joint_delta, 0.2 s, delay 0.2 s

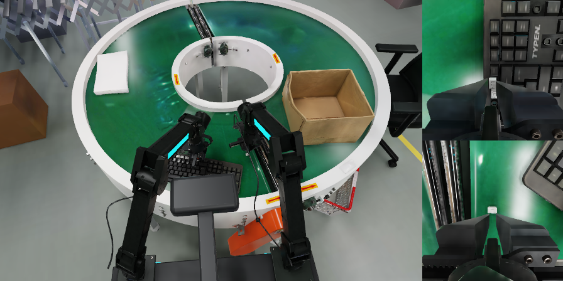R joints 12 131 105 -64 1 -4, 431 -174 40, 0 0 -100, -26 97 0, 10. L joints -27 134 110 -62 6 -102, 409 21 42, 3 -12 -99, -96 26 -6, 9. Camera -143 -8 961, 57 -1 -82, -6 -100 -3

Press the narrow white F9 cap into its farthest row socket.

R500501503497501504499 L500499499491494498491
